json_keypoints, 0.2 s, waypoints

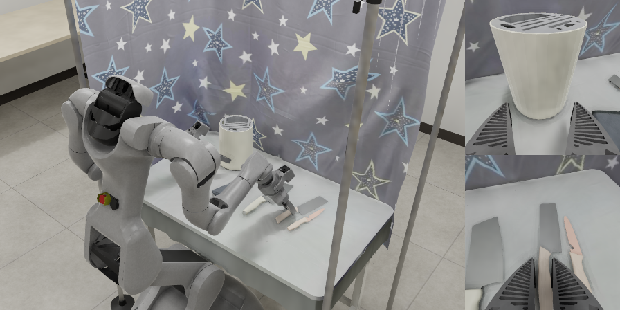R 577 -176 23, 51 -14 -85, -26 -97 1, 33. L 632 234 77, 76 -20 -62, -26 -97 0, 119. Camera -765 -996 1345, 63 53 -56, 64 -77 0
{"right": {"points": [515.8, -158.2, 124.5, 584.0, -150.2, 22.6, 570.4, -201.0, 23.1]}, "left": {"points": [540.4, 258.0, 151.4, 613.7, 166.4, 77.5, 649.6, 300.6, 77.4]}}

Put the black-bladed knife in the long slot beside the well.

{"right": {"points": [515.7, -158.1, 124.0, 582.7, -154.8, 22.3, 571.7, -196.1, 22.7]}, "left": {"points": [540.0, 258.1, 151.9, 613.6, 166.5, 78.3, 649.3, 300.7, 77.9]}}
